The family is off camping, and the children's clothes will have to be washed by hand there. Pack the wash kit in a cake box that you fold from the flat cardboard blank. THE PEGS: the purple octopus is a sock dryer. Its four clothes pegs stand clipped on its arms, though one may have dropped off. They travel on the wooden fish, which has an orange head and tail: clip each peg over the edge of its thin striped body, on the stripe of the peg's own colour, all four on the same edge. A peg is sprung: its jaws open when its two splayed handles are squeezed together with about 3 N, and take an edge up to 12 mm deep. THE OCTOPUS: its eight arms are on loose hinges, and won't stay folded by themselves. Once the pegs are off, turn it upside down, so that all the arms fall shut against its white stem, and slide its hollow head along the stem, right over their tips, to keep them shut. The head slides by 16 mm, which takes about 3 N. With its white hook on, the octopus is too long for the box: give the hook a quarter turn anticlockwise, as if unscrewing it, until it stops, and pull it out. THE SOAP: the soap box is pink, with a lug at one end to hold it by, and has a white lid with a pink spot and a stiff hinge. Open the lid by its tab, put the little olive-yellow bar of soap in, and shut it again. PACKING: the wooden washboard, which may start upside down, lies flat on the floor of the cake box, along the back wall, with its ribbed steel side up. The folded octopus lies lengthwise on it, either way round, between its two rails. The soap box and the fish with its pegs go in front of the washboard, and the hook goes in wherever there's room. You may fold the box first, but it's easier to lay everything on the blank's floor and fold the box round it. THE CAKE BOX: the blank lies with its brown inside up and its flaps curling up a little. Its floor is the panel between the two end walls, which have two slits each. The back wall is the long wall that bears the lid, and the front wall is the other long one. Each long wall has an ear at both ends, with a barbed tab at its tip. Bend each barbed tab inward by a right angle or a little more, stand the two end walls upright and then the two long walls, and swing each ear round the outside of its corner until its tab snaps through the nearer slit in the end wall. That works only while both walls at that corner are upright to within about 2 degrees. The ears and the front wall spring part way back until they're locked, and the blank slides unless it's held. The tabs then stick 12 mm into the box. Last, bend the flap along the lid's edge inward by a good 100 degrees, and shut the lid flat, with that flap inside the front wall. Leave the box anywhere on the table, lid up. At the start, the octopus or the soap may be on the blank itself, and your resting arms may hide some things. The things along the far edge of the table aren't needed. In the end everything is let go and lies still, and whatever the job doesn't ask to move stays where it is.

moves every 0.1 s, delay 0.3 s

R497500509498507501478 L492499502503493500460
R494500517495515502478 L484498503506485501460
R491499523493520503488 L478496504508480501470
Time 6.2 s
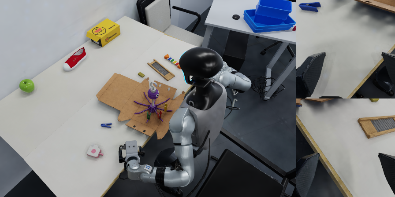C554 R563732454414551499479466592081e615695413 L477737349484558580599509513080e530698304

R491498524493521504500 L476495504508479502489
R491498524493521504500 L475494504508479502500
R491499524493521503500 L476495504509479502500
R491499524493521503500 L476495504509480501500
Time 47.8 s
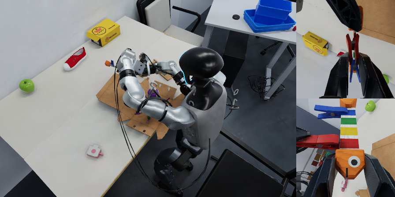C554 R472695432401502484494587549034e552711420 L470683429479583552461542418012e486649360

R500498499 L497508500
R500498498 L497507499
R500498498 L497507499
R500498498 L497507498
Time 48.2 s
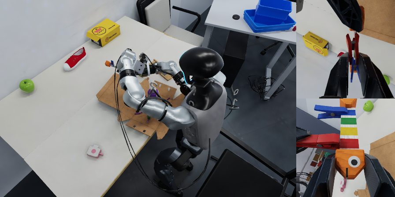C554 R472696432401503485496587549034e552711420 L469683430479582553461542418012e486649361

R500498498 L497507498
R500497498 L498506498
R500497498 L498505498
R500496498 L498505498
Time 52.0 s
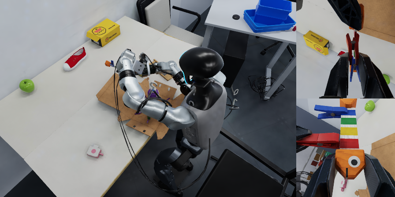C554 R472695431401501484493587549034e552711421 L469683429478582553461542418012e486649360

R501511505500503496490 L501497500
R501510506500502497490 L501496500
R501510506500502497490 L501496500
R500509505500502497490 L501496500
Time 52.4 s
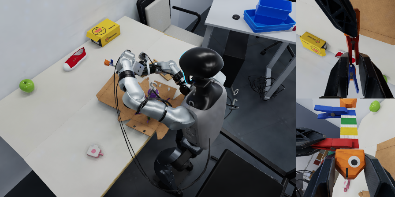C554 R471693430402499482490587549034e551711420 L468685428478583551462541417012e486650360

R500508504500502497490 L501496501
R500507504500502497490 L501496501
R501505503 L500496501
R500492494500497503490 L500498502
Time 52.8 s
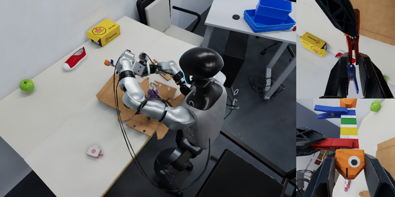C554 R472693430402499482490587549034e552711420 L469685428479583551462541417012e486650360

R500492494500497503490 L501499502
R500493495500498503490
R500494497
R499496498
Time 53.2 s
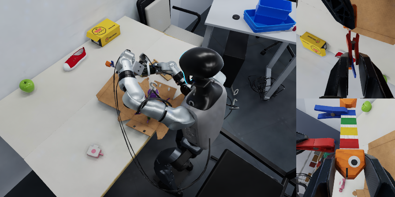C554 R472697433401504486497587549034e552711420 L468684428478583551462541417012e486649359

R499498499
hold
hold
hold
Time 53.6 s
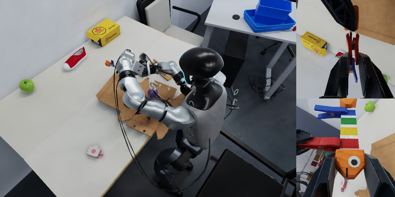C554 R472695432401502485494587549034e552711420 L469684428479583551462541417012e486649360

L499502501
L499503502
L498504503
L497506503
L497506501
L497505499
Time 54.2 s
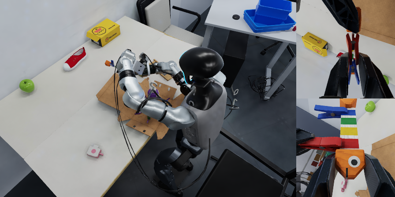C554 R472695432401502484494587549034e552711420 L469684429479583552461542418012e486649360

L497504498
L497504498
L497504498
L497504498
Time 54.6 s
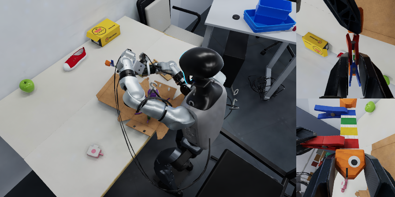C554 R472695432401502485494587549034e552711420 L469684430479583552461542418012e486650361

L497503498
L498502499
L498501499
hold
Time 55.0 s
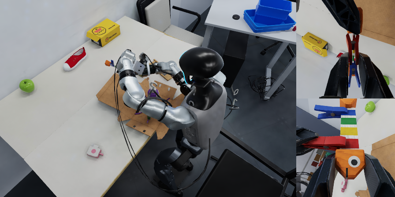C554 R472695432401502485494587549034e552711420 L469685430479583552461542418012e486650361

hold
hold
hold
L500500500500500500520
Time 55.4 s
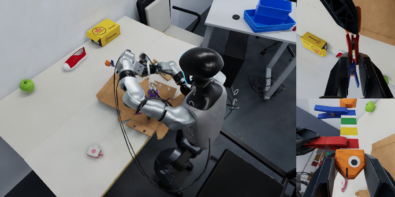C554 R472695432401502485494587549034e552711420 L469685430479583552461541418012e486650361

L500500500500500500520
L500500500500500500514
hold
hold
